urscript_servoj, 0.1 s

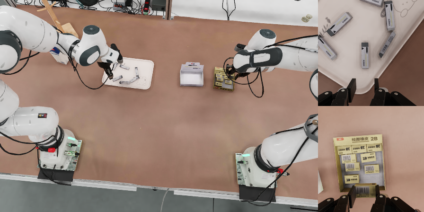R joints 14 3 0 -145 7 149 18, 453 -401 103, 1 3 -100, -14 -99 -3, 39. L joints 9 8 -34 -146 7 151 26, 408 325 79, -4 -2 -100, -83 -56 4, 35. Camera -210 -8 1085, 41 2 -91, 9 -100 2
servoj([0.2488, 0.0509, -0.0072, -2.5258, 0.1162, 2.6078, 0.3139]) # right
rq_move(143) # right
servoj([0.1498, 0.1345, -0.5883, -2.5427, 0.1185, 2.6343, 0.4537]) # left
rq_move(152) # left

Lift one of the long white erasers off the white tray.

servoj([0.2583, 0.0855, -0.0061, -2.5411, 0.0583, 2.6407, 0.3468]) # right
rq_move(254) # right
servoj([0.1265, 0.1260, -0.5779, -2.5358, 0.1710, 2.6413, 0.4038]) # left
